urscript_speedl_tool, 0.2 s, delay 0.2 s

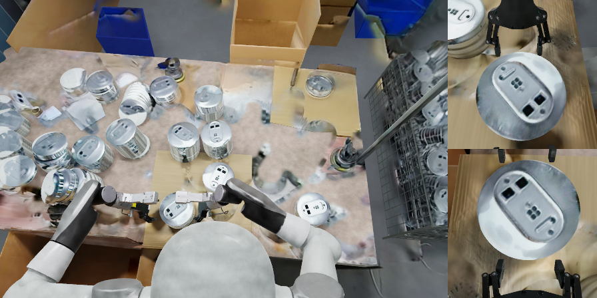R -123 1144 253, -52 86 1, 1 0 100, 69. L -298 1146 251, 51 86 0, -1 0 -100, 69. Camera 1214, -1 91 41, 100 1 0

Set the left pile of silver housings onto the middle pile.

speedl(in_tool([-0.022, -0.002, 0.047, -0.03, -0.03, 0.02]), a=5) # right
rq_move(0) # right
speedl(in_tool([-0.024, -0.003, 0.046, -0.03, -0.04, 0.03]), a=5) # left
rq_move(0) # left
